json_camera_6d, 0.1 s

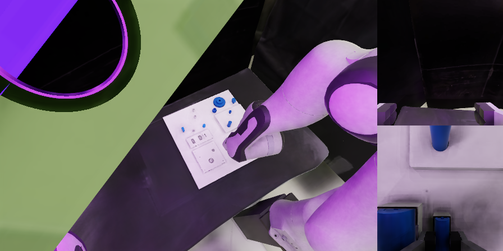R 238 73 847, 0 46 89, 89 -40 21, 13. L -303 43 337, -48 -37 79, 83 -48 28, 78. Camera 813, 0 -46 -89
{"right": {"position": [0.238, 0.073, 0.847], "rotation": [-0.453, -0.790, 0.413, 0.891, -0.404, 0.206], "gripper": 0.013}, "left": {"position": [-0.303, 0.043, 0.337], "rotation": [-0.281, -0.792, -0.542, 0.830, -0.484, 0.278], "gripper": 0.078}}

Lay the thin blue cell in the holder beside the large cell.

{"right": {"position": [0.238, 0.065, 0.829], "rotation": [-0.452, -0.791, 0.413, 0.892, -0.402, 0.205], "gripper": 0.027}, "left": {"position": [-0.303, 0.043, 0.337], "rotation": [-0.280, -0.792, -0.543, 0.830, -0.484, 0.278], "gripper": 0.078}}
